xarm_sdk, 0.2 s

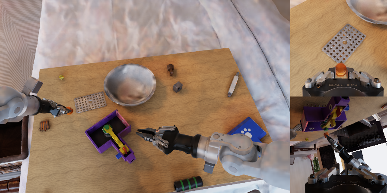R 378 12 296, 33 91 -24, -88 39 26, 13. L 545 314 140, 39 -32 -86, -55 -83 7, 23. Camera 86 -6 977, 53 0 -85, 0 -100 0
right.set_servo_cartesian([377.6, 11.5, 296.2, 131.9, 69.4, -160.1])
right.set_gripper_position(108)
left.set_servo_cartesian([545.3, 314.4, 139.9, 175.6, -29.9, -31.1])
left.set_gripper_position(196)

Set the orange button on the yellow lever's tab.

right.set_servo_cartesian([377.5, 11.5, 296.2, 131.7, 69.4, -160.2])
right.set_gripper_position(116)
left.set_servo_cartesian([522.6, 272.0, 170.8, 167.3, -31.6, -28.7])
left.set_gripper_position(86)
